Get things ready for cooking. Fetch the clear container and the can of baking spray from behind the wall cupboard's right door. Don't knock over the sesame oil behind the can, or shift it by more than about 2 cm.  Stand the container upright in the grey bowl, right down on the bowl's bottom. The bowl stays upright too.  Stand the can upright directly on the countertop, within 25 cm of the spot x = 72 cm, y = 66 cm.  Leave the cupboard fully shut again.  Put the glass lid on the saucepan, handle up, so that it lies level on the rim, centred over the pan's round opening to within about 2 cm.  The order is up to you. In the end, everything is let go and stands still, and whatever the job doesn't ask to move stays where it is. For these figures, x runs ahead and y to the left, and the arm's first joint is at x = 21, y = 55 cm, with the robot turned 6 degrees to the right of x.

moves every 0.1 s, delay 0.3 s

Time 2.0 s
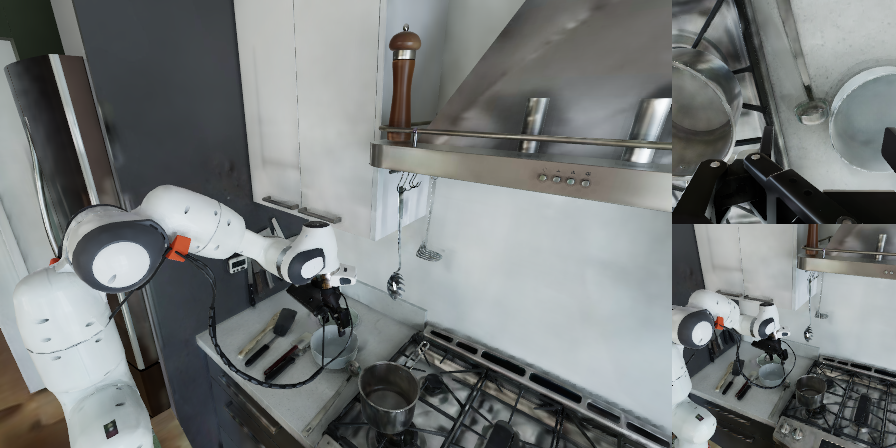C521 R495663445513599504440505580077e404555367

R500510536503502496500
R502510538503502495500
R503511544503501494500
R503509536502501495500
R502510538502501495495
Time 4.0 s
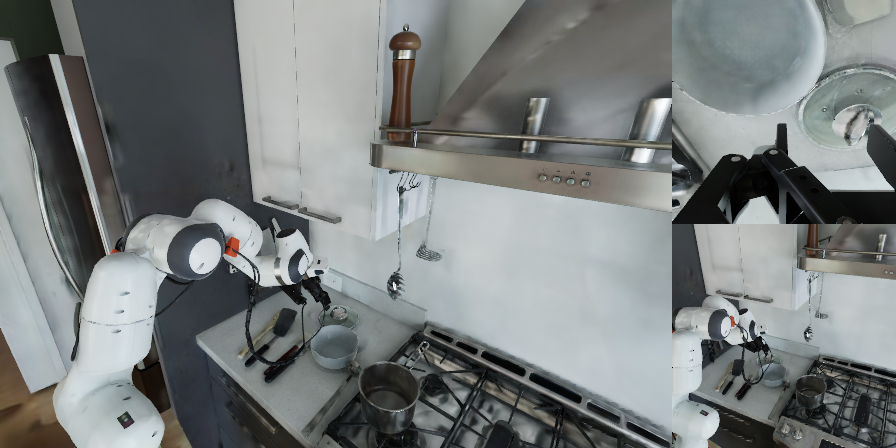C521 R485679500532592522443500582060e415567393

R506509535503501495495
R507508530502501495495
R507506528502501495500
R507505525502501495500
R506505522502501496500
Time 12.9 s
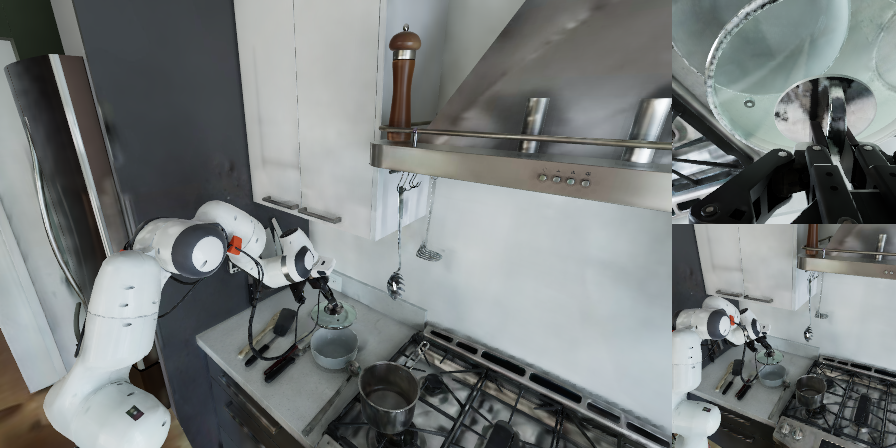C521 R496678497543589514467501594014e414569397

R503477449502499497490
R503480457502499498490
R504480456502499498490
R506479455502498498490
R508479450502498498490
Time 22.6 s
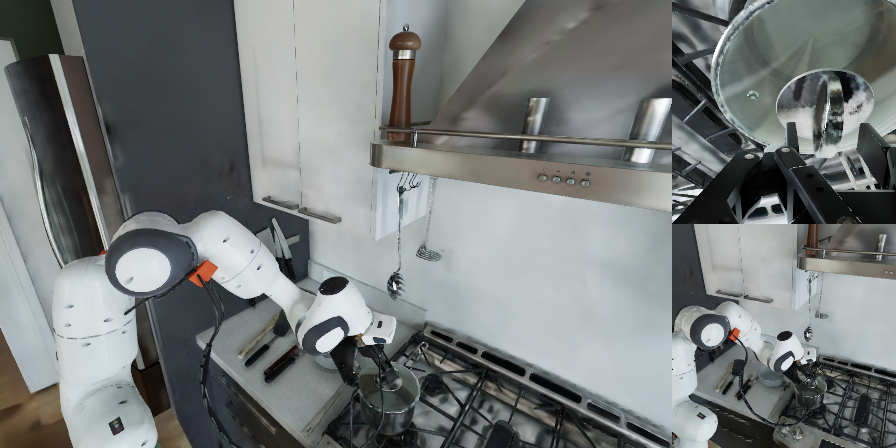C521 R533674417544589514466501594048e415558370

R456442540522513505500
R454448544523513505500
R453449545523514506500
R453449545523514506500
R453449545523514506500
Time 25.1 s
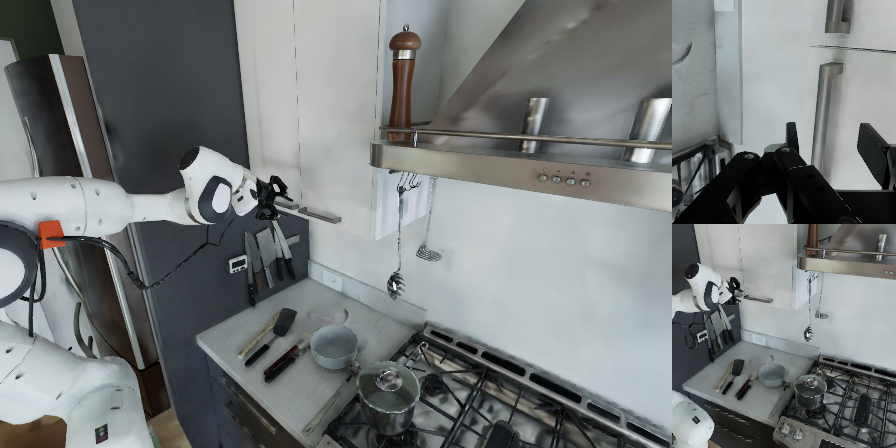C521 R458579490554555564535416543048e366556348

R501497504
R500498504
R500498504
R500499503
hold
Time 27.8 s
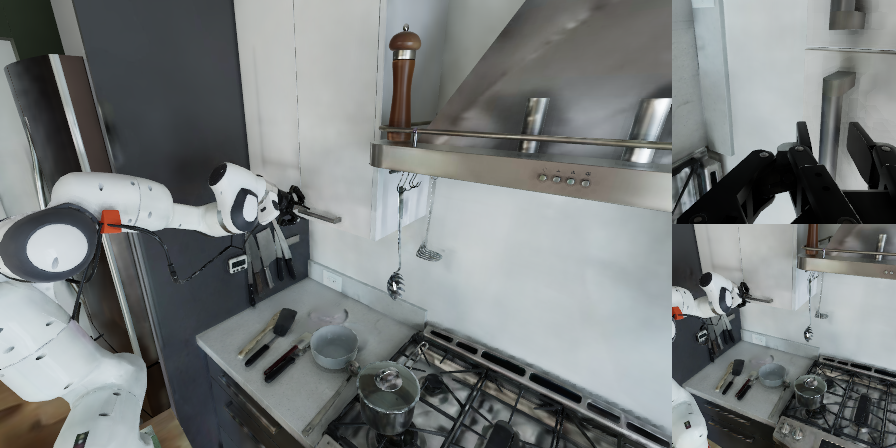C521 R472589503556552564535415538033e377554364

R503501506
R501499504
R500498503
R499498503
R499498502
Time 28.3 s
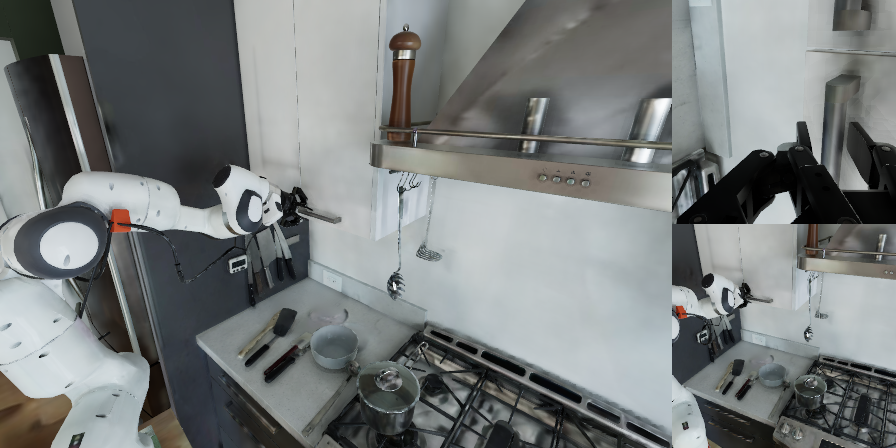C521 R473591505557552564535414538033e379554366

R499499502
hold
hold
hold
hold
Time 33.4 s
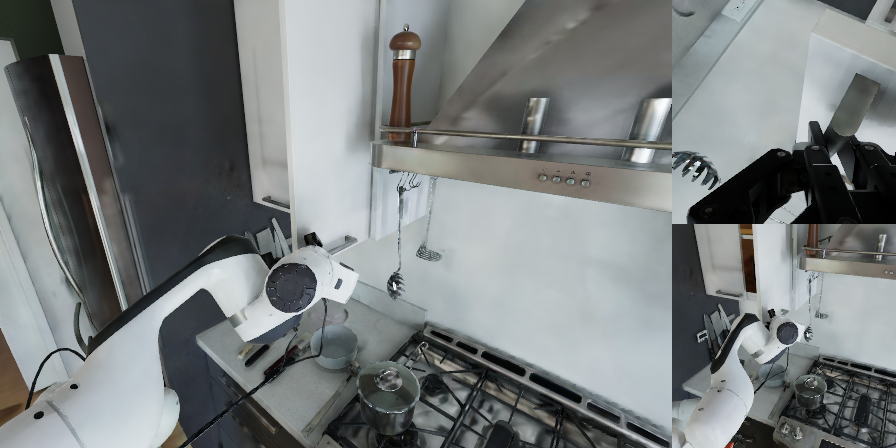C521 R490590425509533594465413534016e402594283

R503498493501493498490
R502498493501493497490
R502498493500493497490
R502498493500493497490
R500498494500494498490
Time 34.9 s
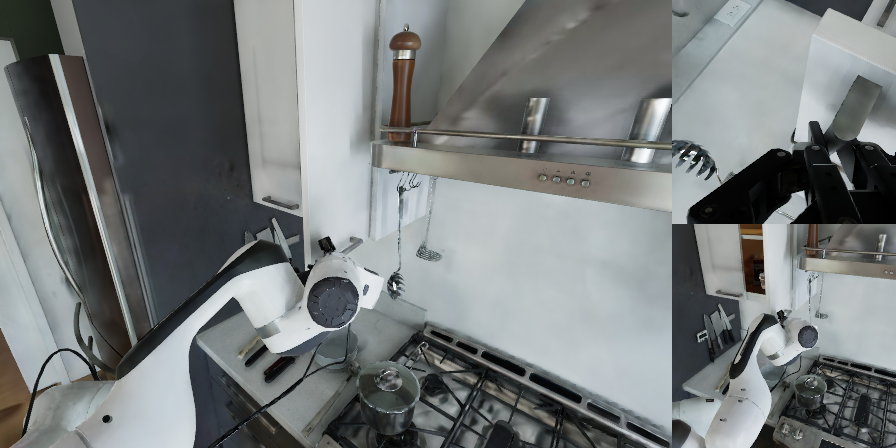C521 R496590422502531595461413529016e409599282

R494498498
R494498498
R494498498
R494498498500498498530
R494498498500498498530
R494498498500498498530
R495498499500499499521
R497500501499500500512
R498501503
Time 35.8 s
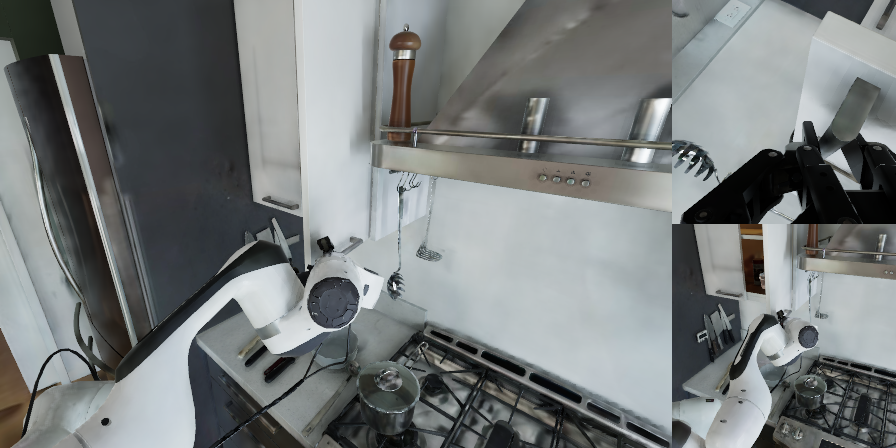C521 R496590421501530595460413528029e409599282

R499502503
R500503503
R500504503
R501504503
R501503502
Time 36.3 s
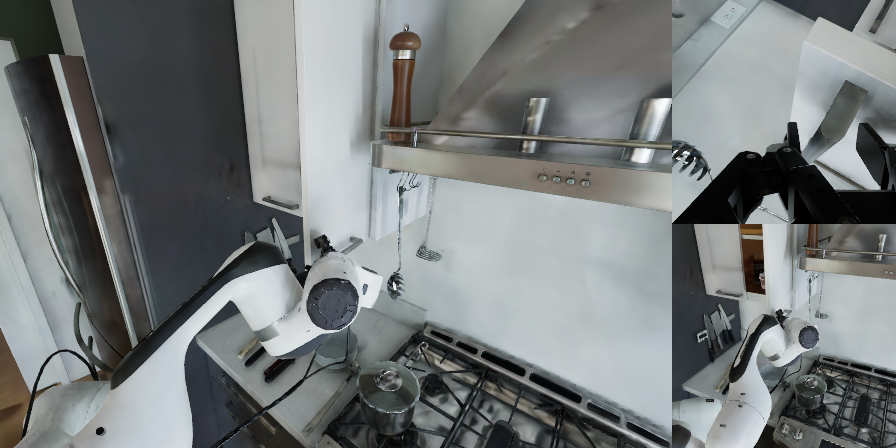C521 R494589421500530596458413527046e409601281

R501502501
hold
R499494486
R497487472
R494483460
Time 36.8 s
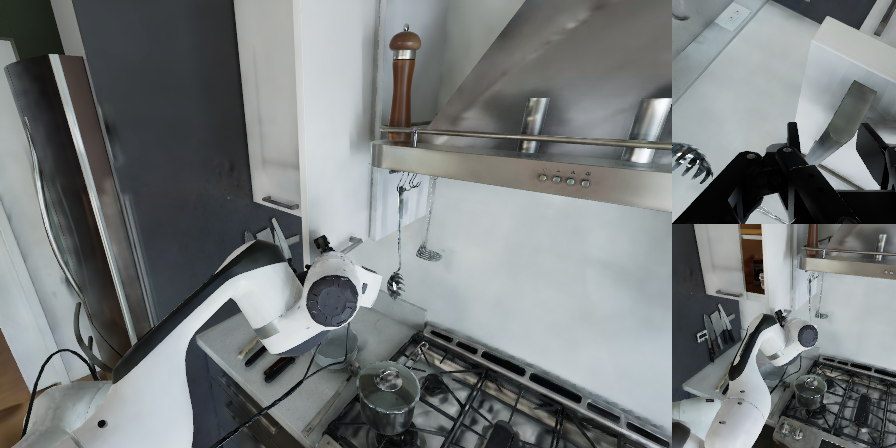C521 R494590421500531595459414529046e408600282

R493483464
R478472464499501500500
R462462466496503499500
R448453469493504498500
R441450470491506498500
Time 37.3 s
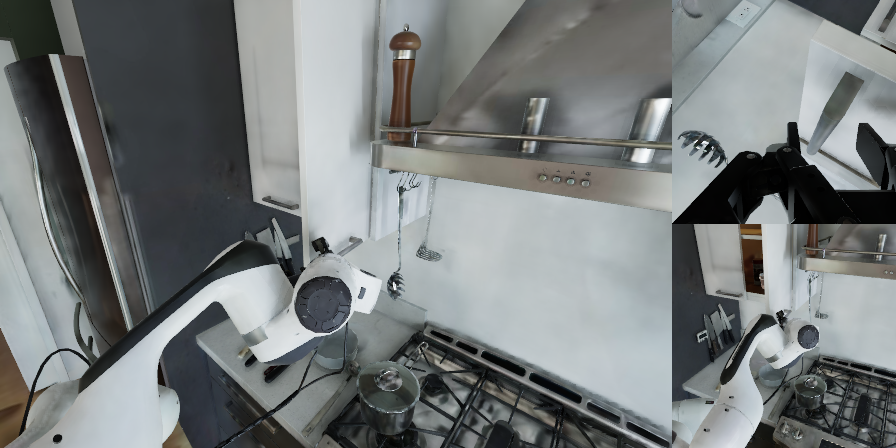C521 R494588412503534594459415532046e400599281

R439451486488506495500
R440452501486504493500
R453460520487501492500
R468468531488499492500
R482474537489497492500
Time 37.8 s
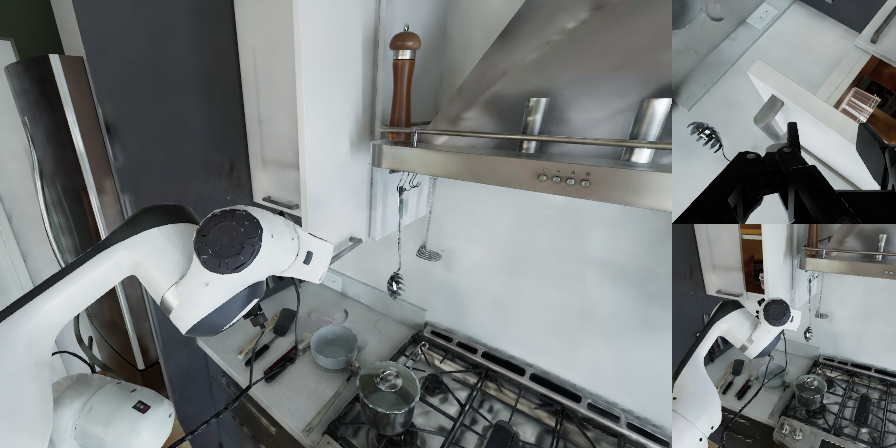C521 R476571402513545588458422546046e382597282

R492480529491497494500
R494479531492497494500
R494477534492496493500
R491474538491496492500
R494477531492497493500
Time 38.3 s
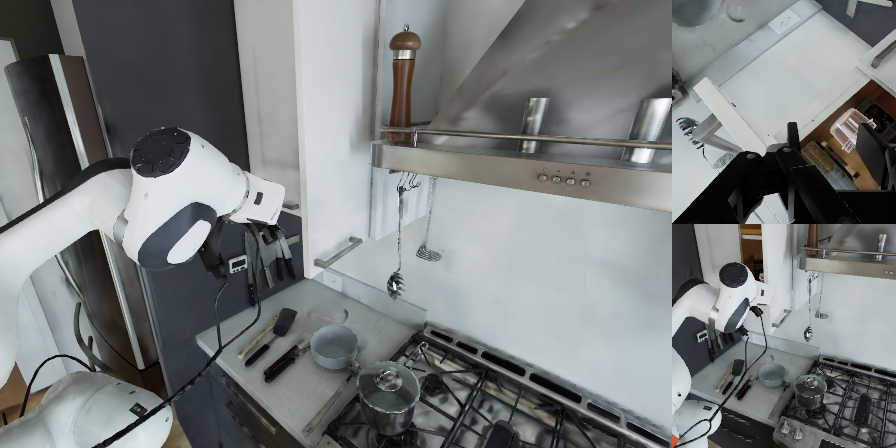C521 R463563413520557580450436558046e376588288

R494476533492497492500
R494475535491497491500
R492473538491496490500
R493475531492497492500
R495475533492497492500
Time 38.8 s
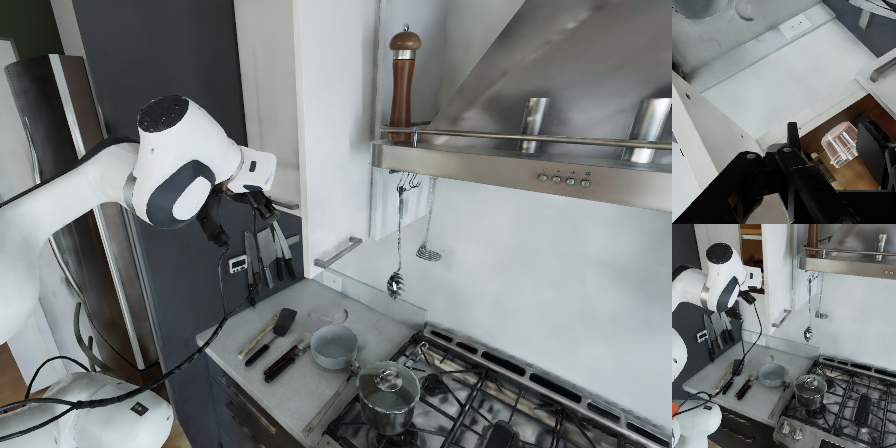C521 R459559426523563574443447563046e378578296

R497474535492497492500
R497472539491496491500
R497474532492496493500
R501473534493496492500
R505472536493495492500
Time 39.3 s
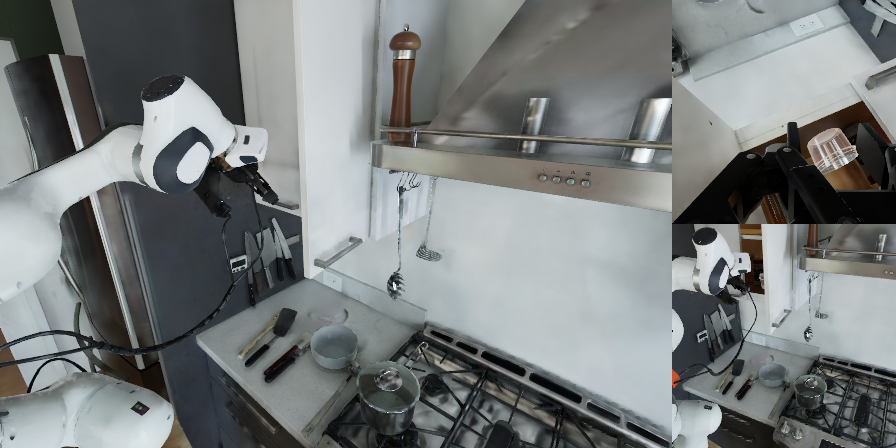C521 R455555440528568568436461566046e380569307

R507470539492494491500
R505473532493494492500
R510472533493494492500
R514472534494493491500
R517470537494492490500
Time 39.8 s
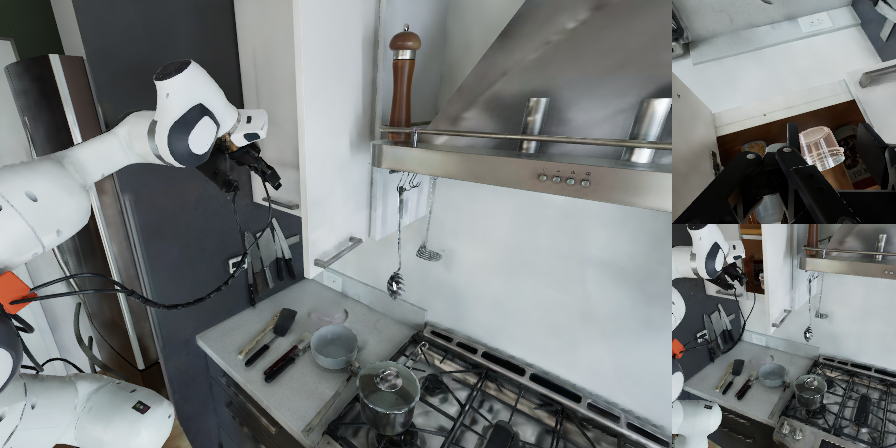C521 R456550454532571562431473567046e384561319

R514473530495493492500
R517472531495493492500
R520471531495493492500
R523470533495492492500
R520472528496493493500
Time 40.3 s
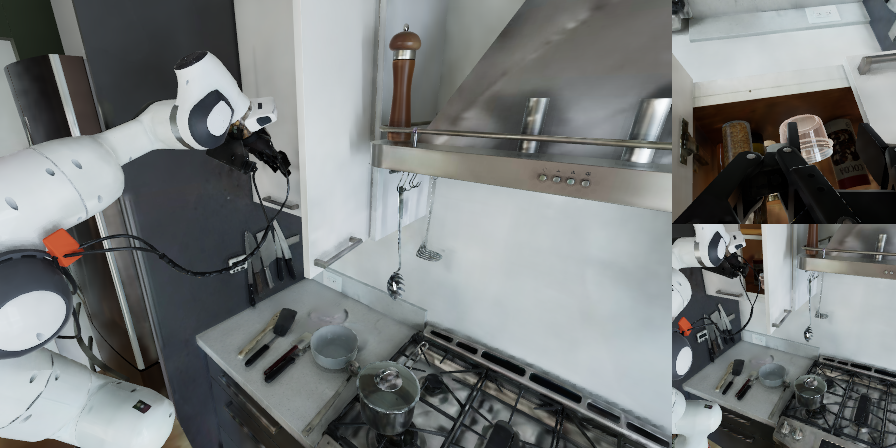C521 R460546467535572559425483564046e388555334

R518474526497493494500
R514474523497493494500
R511475520498493495500
R508476517498493496500
R505477514499494497500
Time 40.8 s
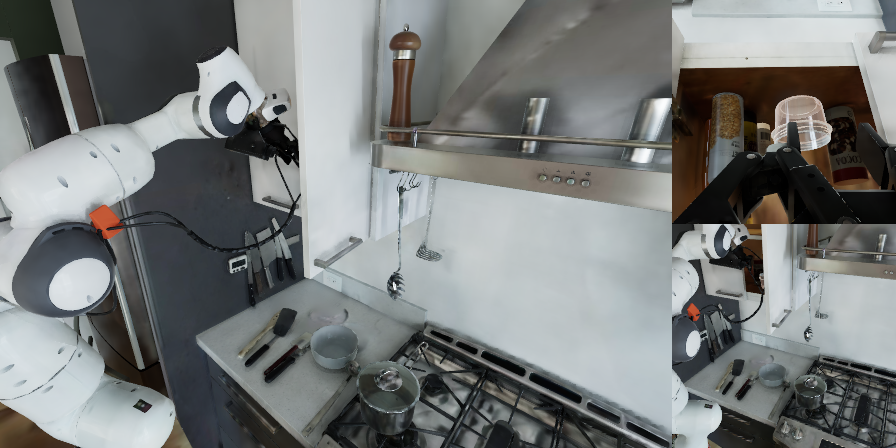C521 R468542479538573557421493561046e393553348

R502478512499494498500
R500479510500494498500
R499480509500494499500
R499481508500494499500
R498481508500494499500
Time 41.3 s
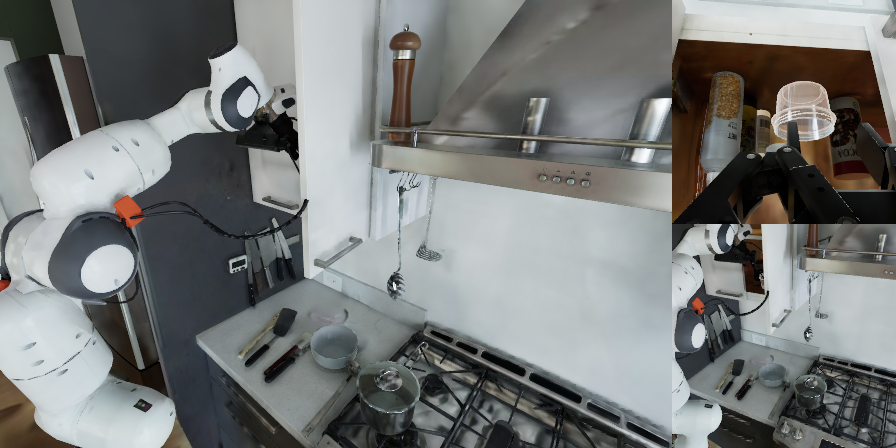C521 R473540485540573556420498560046e396553357

R497482506501494499500
R495483504501495499500
R494484502501495499500
R493484500501495499500
R492484499501495500500
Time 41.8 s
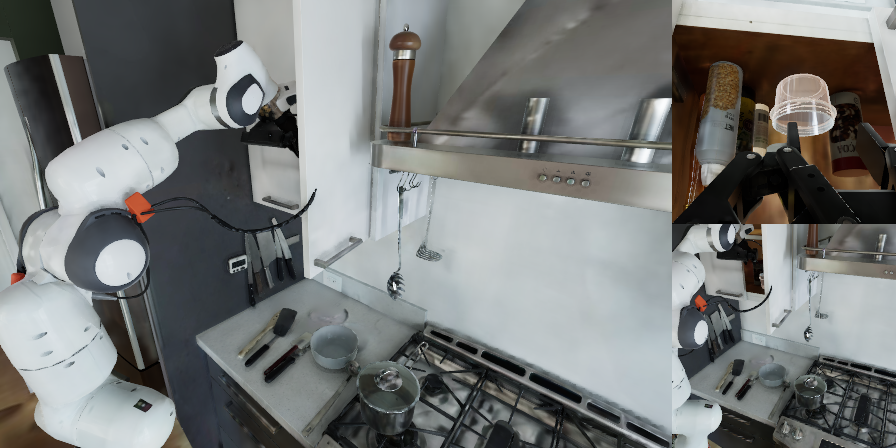C521 R475538488540573556419500558046e398553361

R492484499501495500500
R493487499501496500500
R496491500
R498497501
hold
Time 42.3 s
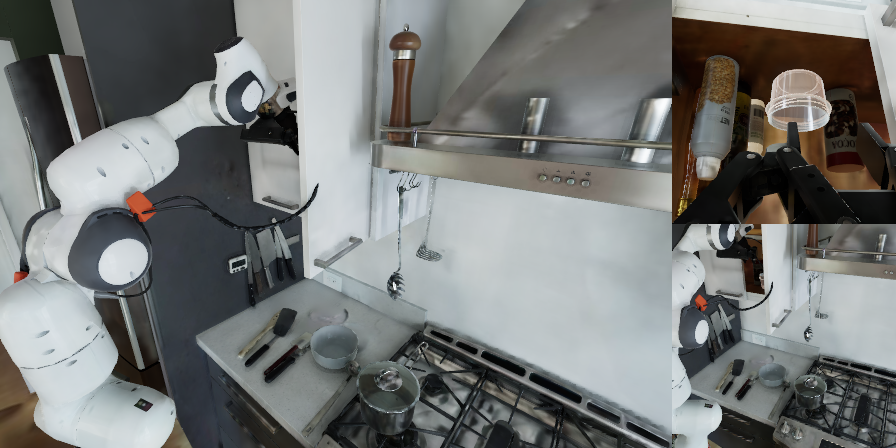C521 R474536488539572557417500556046e398553362

R501502501
R501502500
hold
hold
hold
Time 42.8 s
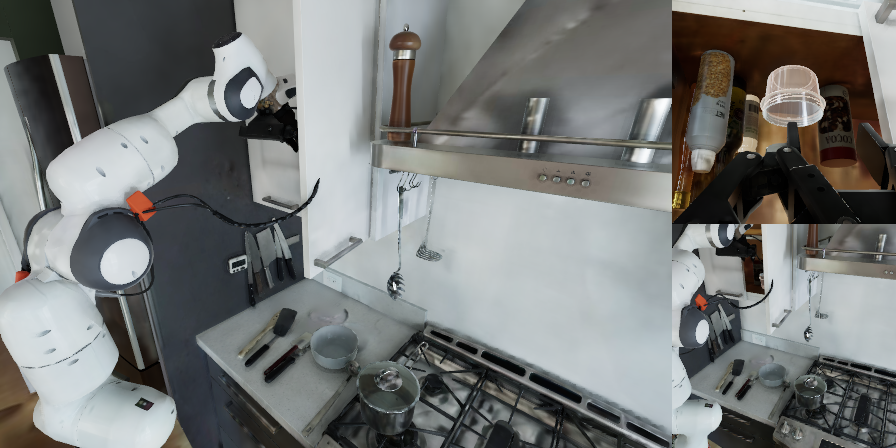C521 R473534488538572558416500554046e398553362

R510507507503504497500
R521514515506508494500
R529521520508511492500
R534528522509513491493
R534531522509514491493
R531529520509513491495
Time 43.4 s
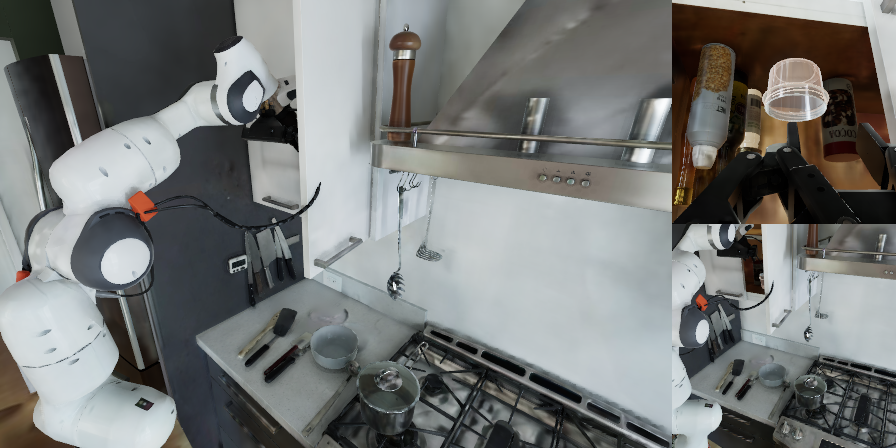C521 R476535491541569559418500557046e399553363

R529527521509512491500
R529525521509512490500
R528524522509511491500
R529523524508510492500
R529521526507509493500
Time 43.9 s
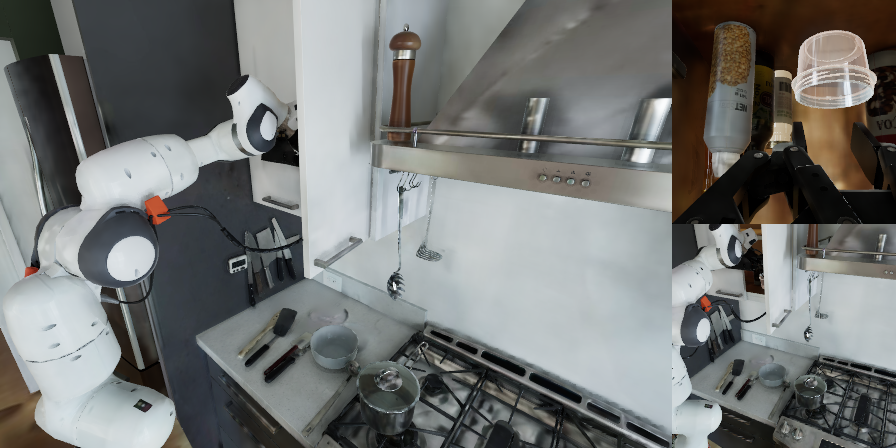C521 R490545500557558559428501569039e400554366

R528518526506507493500
R529514528505506494500
R532511531504505494500
R531506530504505494500
R530509529502504497500
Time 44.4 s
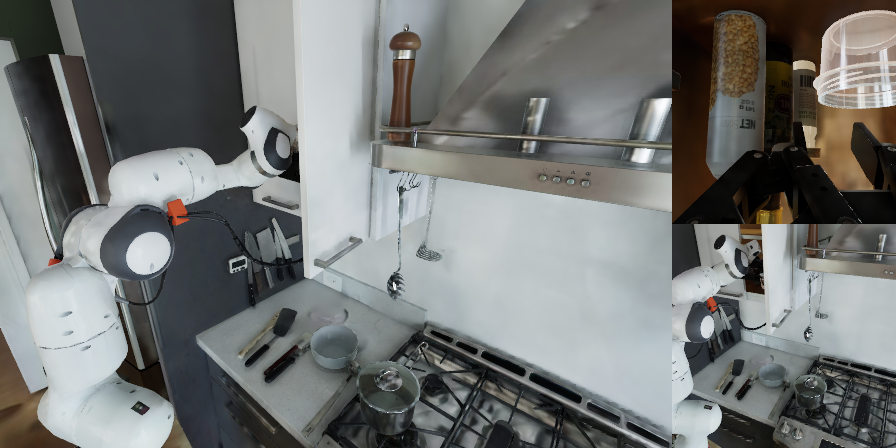C521 R501554509567549555437500577039e403556374

R526511527500503499500
R523511524500503501500
R517509519
R512509514498501504500
R508509510497500505500
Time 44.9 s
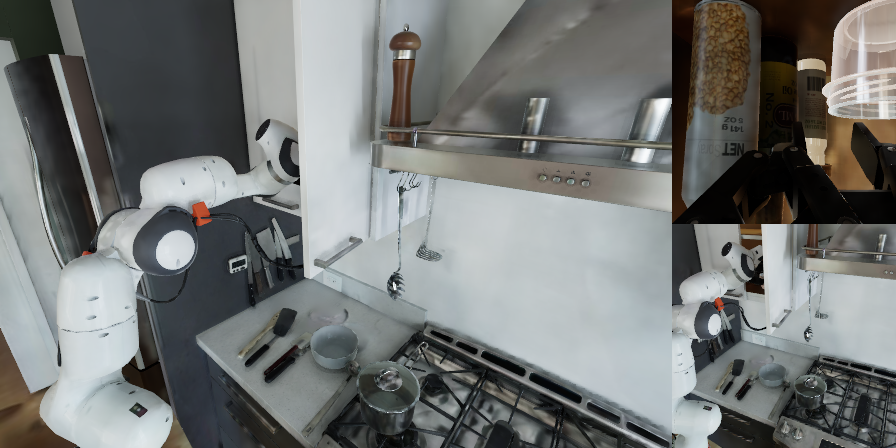C521 R511560518571547552440501580039e408561385

R505509508496500505500
R503508507497499505500
R503509507497499504500
R503509506497499504500
R503509505497499504500
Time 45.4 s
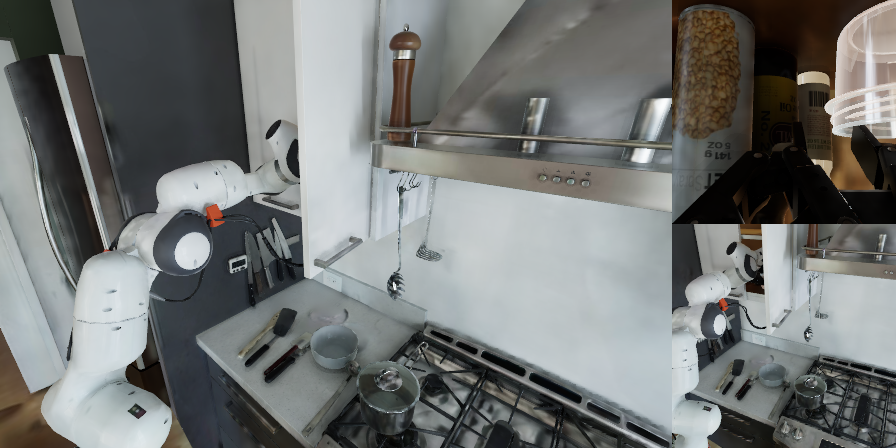C521 R515564522570552549442500582039e411565392

R503508505498499504500
R502505504499499503500
R501502504
R500501503
R500500502
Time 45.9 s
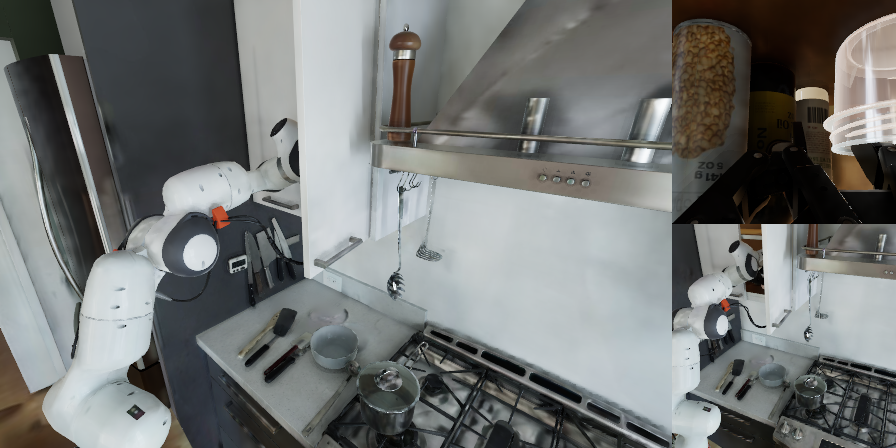C521 R516567523567557547442500582039e413567395

hold
hold
hold
hold
hold
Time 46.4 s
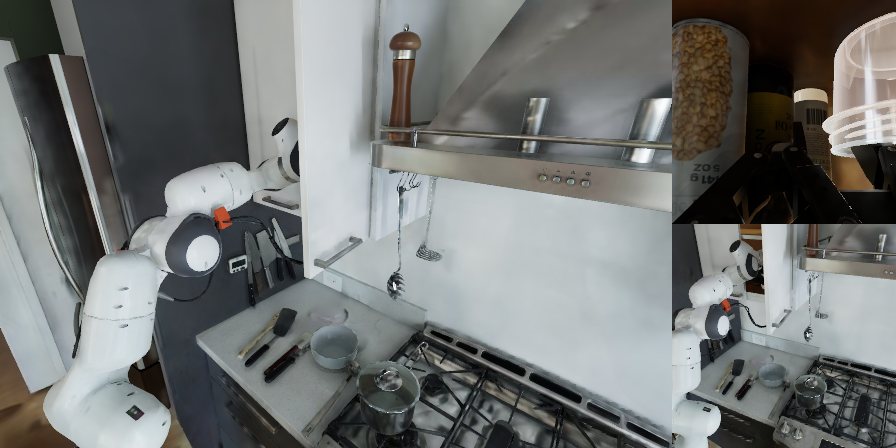C521 R516568523566558547442500581039e414568396

hold
hold
hold
R499500500500500500461
R499500500500500500461
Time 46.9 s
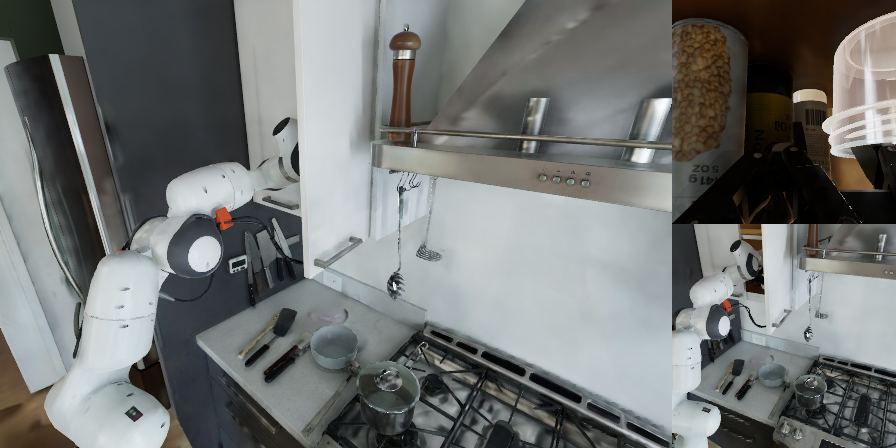C521 R516568524566558548441500581039e415568396

R500500500500500500463
R500500500500500500473
R500500500500500500483
R500500500500500500493
R500500500500500500493
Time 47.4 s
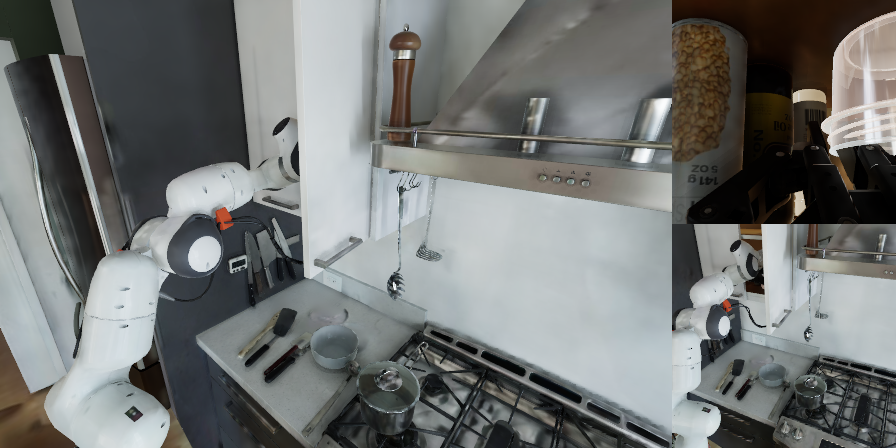C521 R516568524566558548441500581012e415569396

R500500500499500500493
hold
hold
hold
hold
R490497490
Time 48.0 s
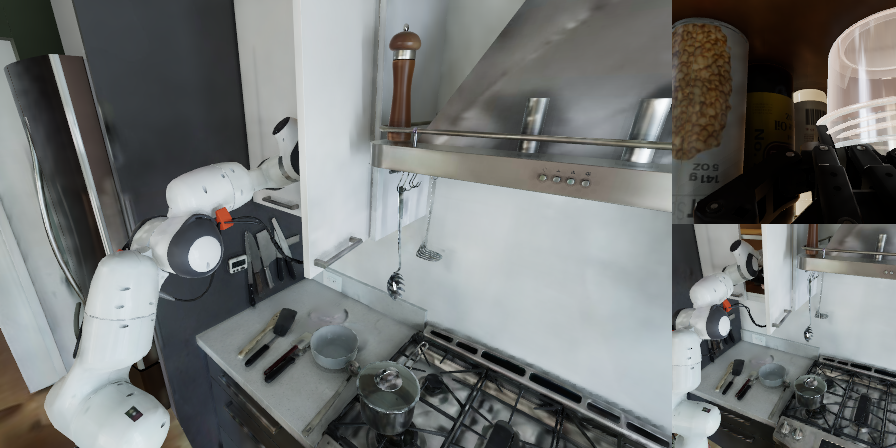C521 R516568524566559548441500581007e415569396

R480492480501500499493
R470488469
R472490469
R468493462
R466498458
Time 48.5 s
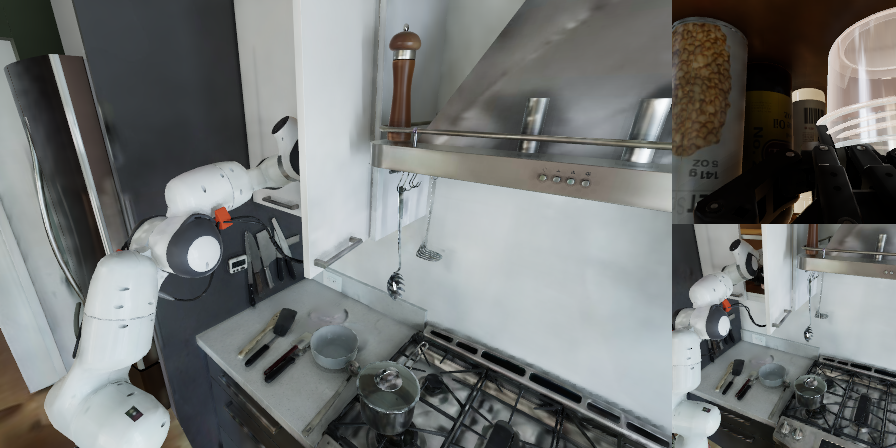C521 R515567523565558548441500581007e414567395

R463502454
R468504460
R466505458
R464506457
R461506454501501500493
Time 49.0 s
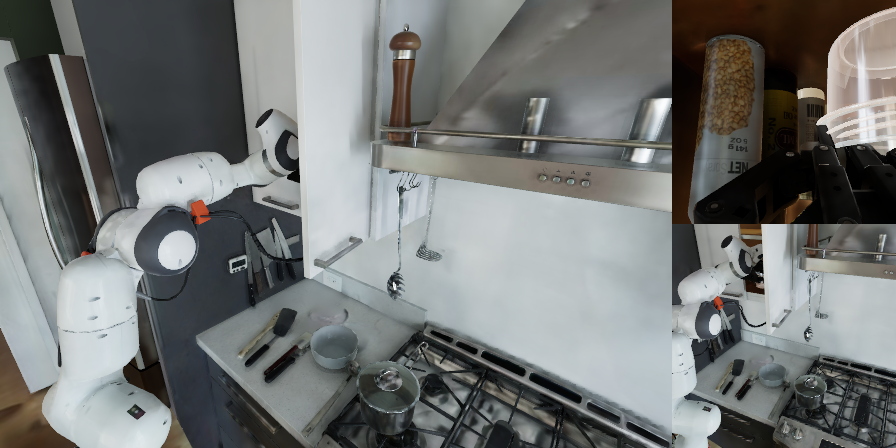C521 R506562513566558548441501581007e407560383

R466506461
R465506460
R464508457
R461509454
R467508460
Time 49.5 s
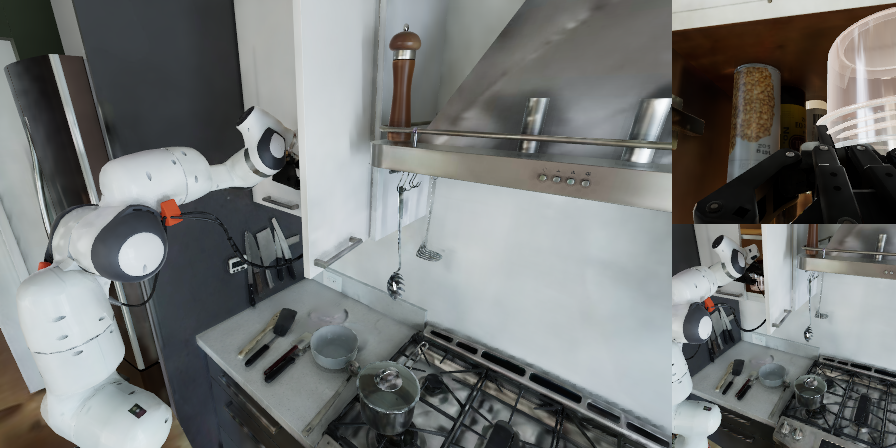C521 R496561502565559547441500581007e400555369

R468514458501502499493
R469520455501504499493
R468526452501505499493
R474523461501504499493
R483531467501507499493
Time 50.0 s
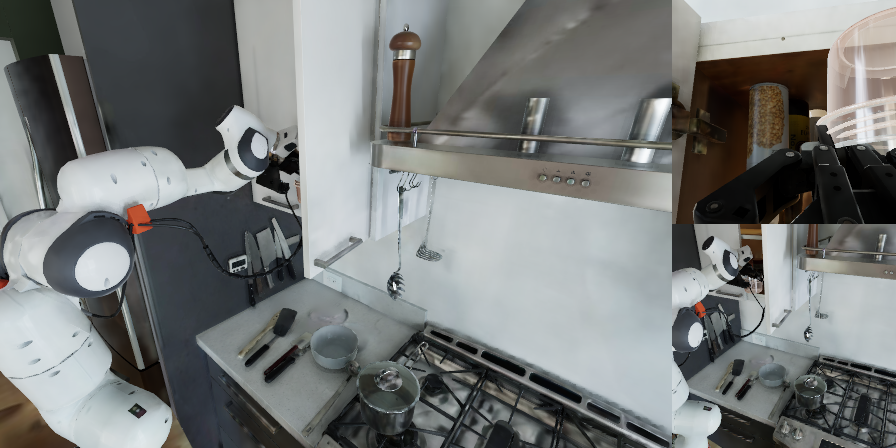C521 R486561491565559547441500581007e394553356

R492541473501509499493
R498550477500512498493
R499542482501509498493
R500542484501509498493
R501542486502510498493
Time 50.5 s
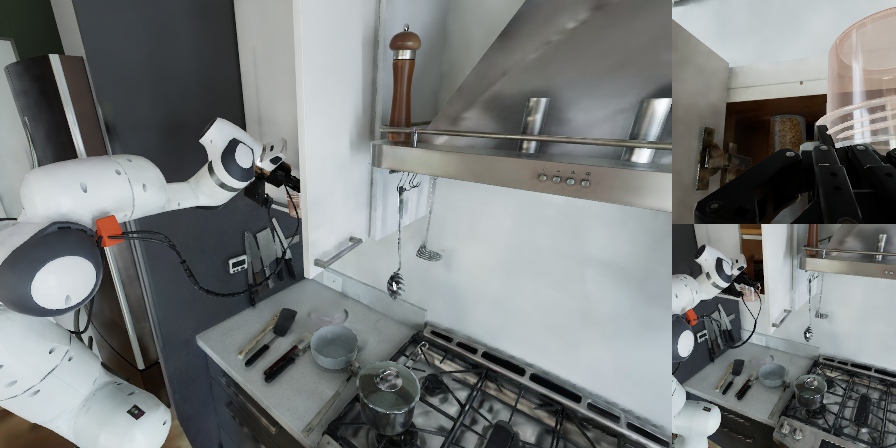C521 R481570481568560542447500585007e389553347

R503546486502511497493
R502538489502509497493
R503540490502509497493
R504542491503509498493
R505547490502510498493
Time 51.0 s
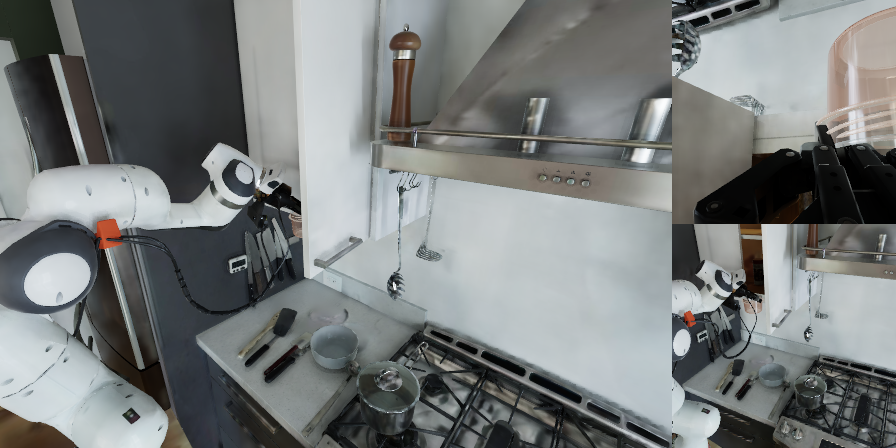C521 R482585477573560532459501591007e387553348

R503539492502508498493
R503540492502508497493
R504542491502509497493
R504547489502510497493
R503539490501508498493
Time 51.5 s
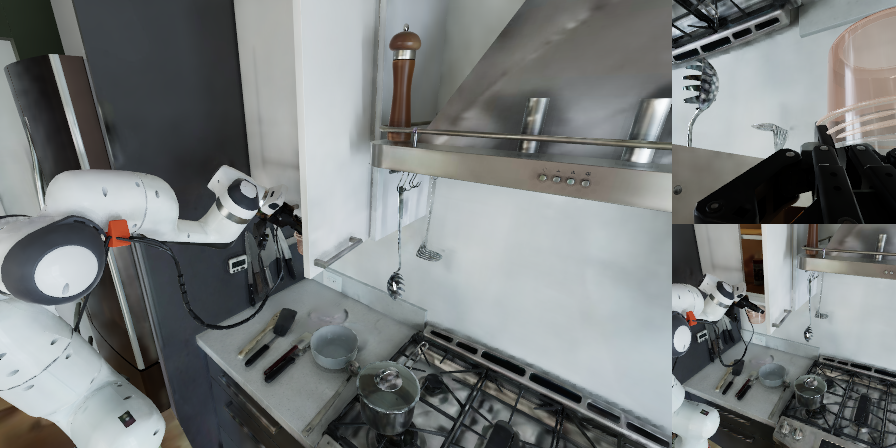C521 R485600476576560524469501595007e387553352

R503540491501508498493
R503541491501508497493
R504545490501509497493
R502538492501507497493
R502539492502506498493
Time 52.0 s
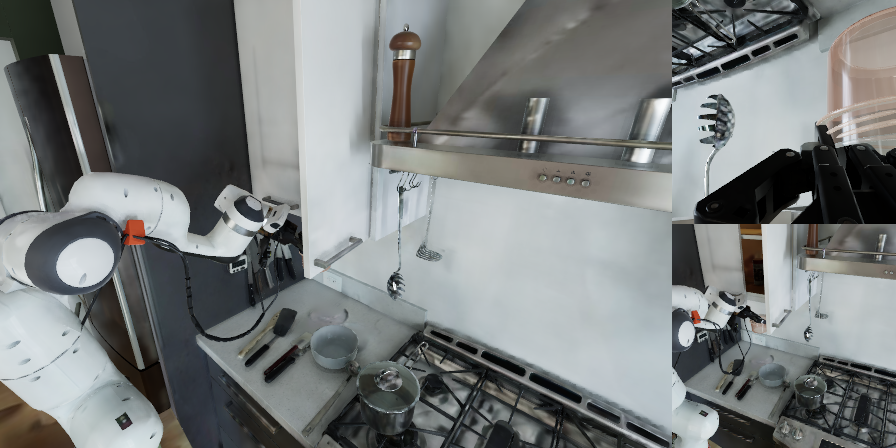C521 R487615474578560515480501598007e389553357

R503541492502506497493
R504546491502507497493
R502538492501505497493
R501540493501504498493
R502541494501504498493
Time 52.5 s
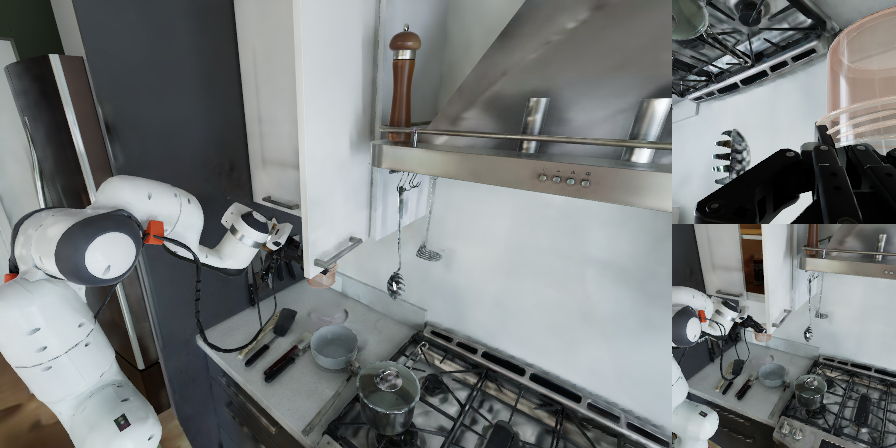C521 R489630472580560507490501600007e393553364

R503545493501504498493
R501537494501503498493
R501539494502501498493
R501541495502500497493
R502545495502500497493
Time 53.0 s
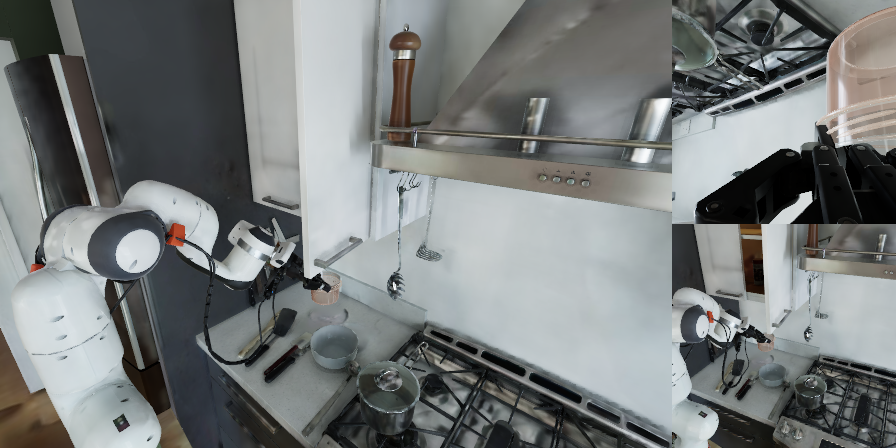C521 R492645471580560501498502600007e399555371

R500538496
R500541496
R500542497
R501544498502498499493
R500538498502498499493
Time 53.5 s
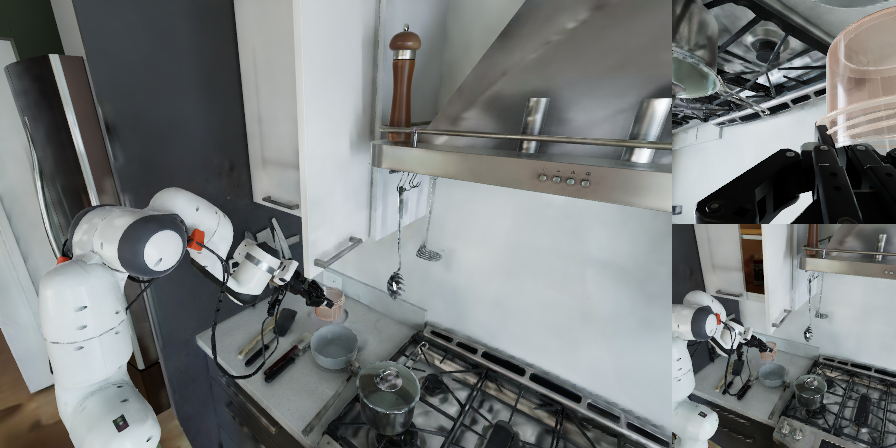C521 R494660470581559498501502600007e404557378

R501535500502497500493
R502529502503497500493
R503525504503497500493
R503522504503497500493
R503520504503497500493
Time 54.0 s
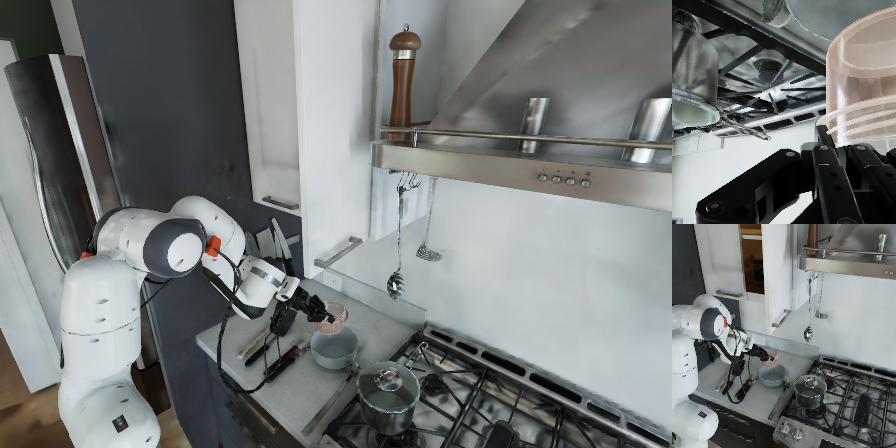C521 R495673469581558497501503600007e409561384

R502517503503497500493
R501515503503497500493
R500513503503497500493
R500513502503497500493
R500513502503497500493
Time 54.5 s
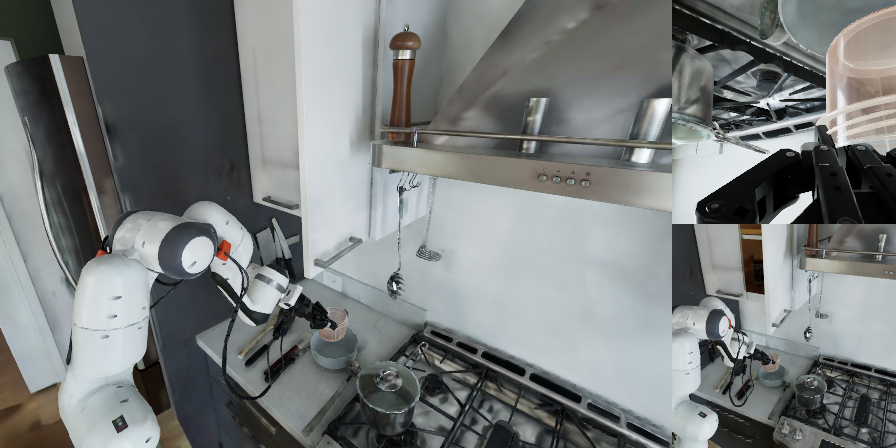C521 R497680470581558497501503600007e413564388

R499511502503497500493
R498508501502497500493
R498505501502497500493
R497503501502497500493
R497502501503497500493
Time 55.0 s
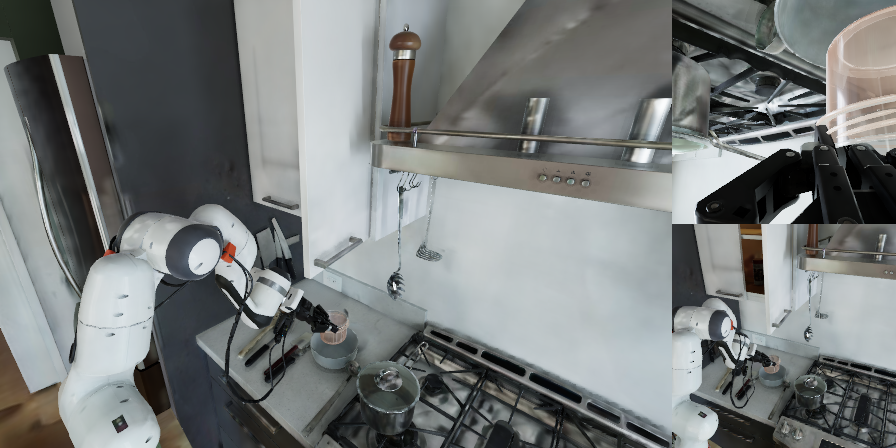C521 R497684470581558498501502600007e415565390

R497502500502497500493
R497503499502497501493
R496503497
R496502497
R496500497
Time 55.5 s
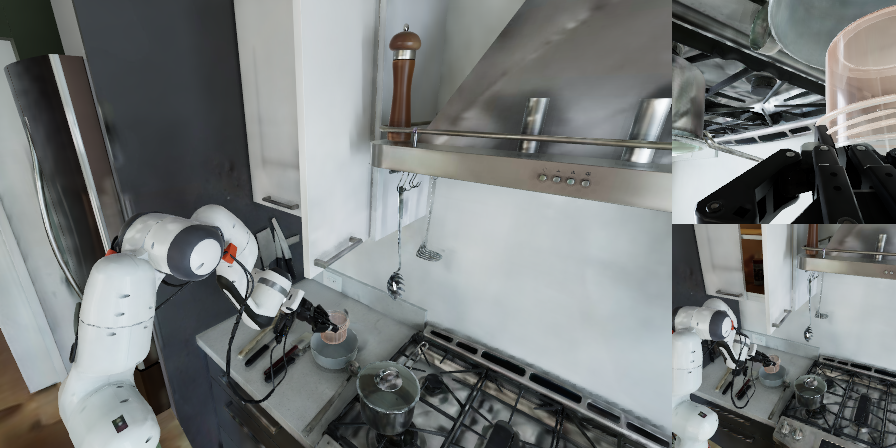C521 R498684471582558499500501600007e415566391

R497498498
R498497498
R498496499
R499496499
R499497499
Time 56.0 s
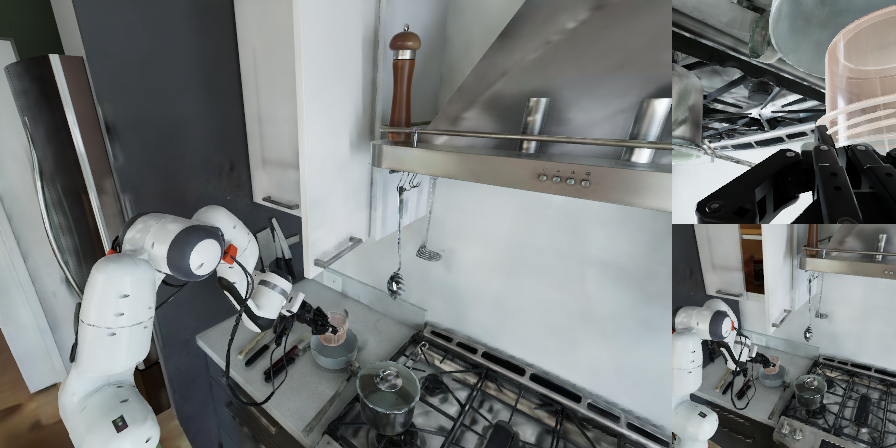C521 R497686471581559501499500600007e415565390

R499498499
hold
hold
hold
hold
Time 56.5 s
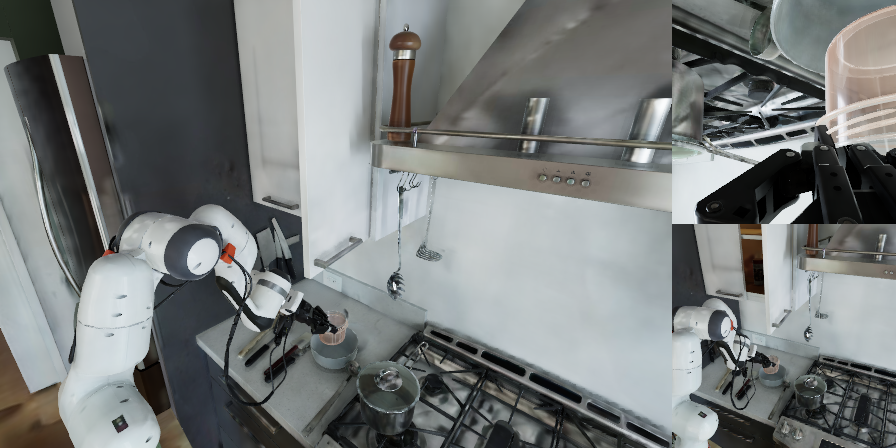C521 R497685470581559501498500600007e415565390

hold
R501516501
R502528501
R503537502
R503533503
R504530505
R506525507
R507522509
